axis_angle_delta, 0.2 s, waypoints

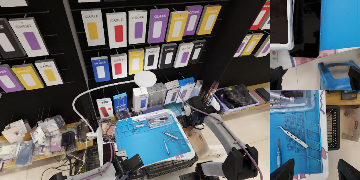R 273 -312 168, 33 1 -94, 0 -100 -1, 54. L 116 112 92, 32 -2 -95, -3 -100 1, 85. Camera -139 99 1000, 66 -14 -74, -21 -98 0

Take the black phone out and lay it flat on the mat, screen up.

right gripper: 5.4
left position: 0.1 0.5 -0.4; rotation: -0.56 -0.56 0.61 1.7; gripper: 8.6
